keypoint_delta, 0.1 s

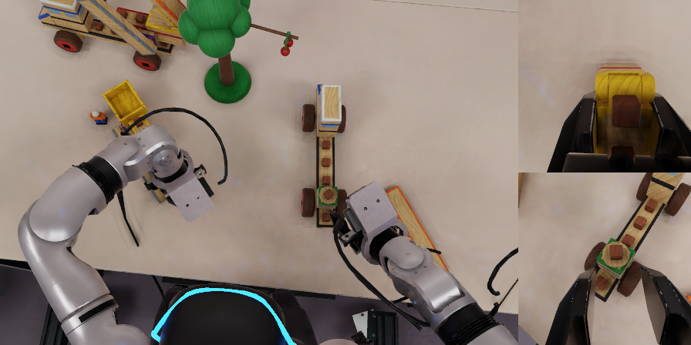R 131 786 162, -41 66 63, 85 1 53, 33. L -125 878 199, 14 97 -22, -83 0 -56, 31. Camera 917, 0 96 27, 100 0 0

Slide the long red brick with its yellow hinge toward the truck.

R500499500497498499504498504 L500500500526500518474500483
